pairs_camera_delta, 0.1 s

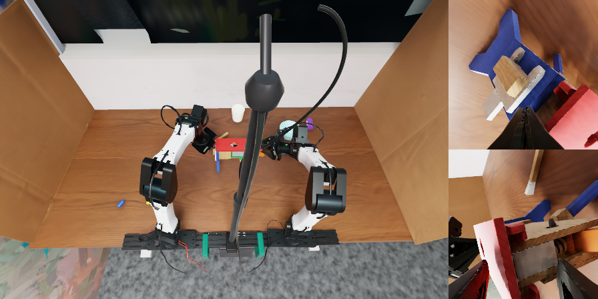R 167 -12 998, -83 -7 55, 38 65 65, 47. L -51 -14 992, 40 32 86, 63 -77 -1, 0. Camera 995, 1 -55 -84

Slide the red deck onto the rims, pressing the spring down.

R: position x=+1 y=-2 z=-1 rotation rx=+0.3 ry=+0.1 rz=+0.1 grip=+1 | L: position x=+6 y=-6 z=+2 rotation rx=+0.5 ry=+0.0 rz=-0.7
